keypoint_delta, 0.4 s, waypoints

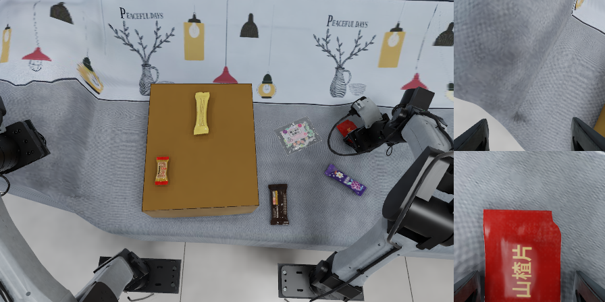R 379 791 336, -20 92 34, 84 -2 55, 69. L -382 517 194, -24 87 44, 88 0 47, 60. Camera 806, 0 94 34, 100 0 0

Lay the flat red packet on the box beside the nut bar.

R493518497510502494495504486 L500500500504500502496500498
